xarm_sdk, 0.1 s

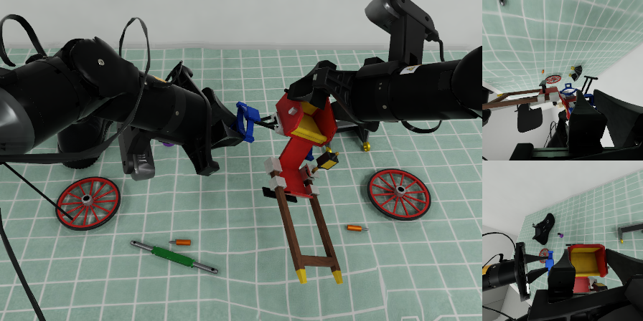R 399 -56 232, 57 57 -59, 18 -79 -58, 72. L 368 61 205, 37 -62 -69, 93 27 26, 21. Camera 12 52 577, 63 -1 -77, -1 -100 1
right.set_servo_cartesian([399.1, -56.4, 231.6, -135.4, -33.8, -15.9])
right.set_gripper_position(614)
left.set_servo_cartesian([367.7, 61.2, 205.1, 159.5, 42.4, 91.9])
left.set_gripper_position(177)

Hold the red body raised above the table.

right.set_servo_cartesian([400.0, -56.8, 232.7, -135.3, -34.3, -16.0])
right.set_gripper_position(271)
left.set_servo_cartesian([371.9, 50.3, 204.1, 158.7, 43.9, 92.2])
left.set_gripper_position(0)
